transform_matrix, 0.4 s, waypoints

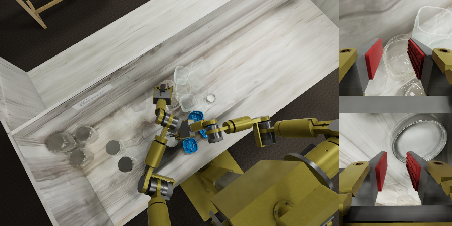R 435 96 57, 24 44 -87, -87 49 0, 26. L 686 -20 164, 55 -43 -72, -61 -79 0, 34. Camera 333 186 1257, 18 -12 -98, -57 -82 0
right matrix: -0.424 -0.874 0.239 0.435 -0.756 0.487 0.439 0.096 -0.500 0.005 -0.866 0.057; gripper: 0.026
left matrix: 0.569 -0.608 0.553 0.686 -0.435 -0.794 -0.425 -0.020 0.698 0.001 -0.716 0.164; gripper: 0.034

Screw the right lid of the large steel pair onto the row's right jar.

right matrix: -0.433 -0.869 0.240 0.442 -0.755 0.495 0.430 0.099 -0.493 0.006 -0.870 0.030; gripper: 0.027
left matrix: 0.555 -0.634 0.539 0.714 -0.453 -0.774 -0.443 -0.012 0.697 0.002 -0.717 0.132; gripper: 0.027
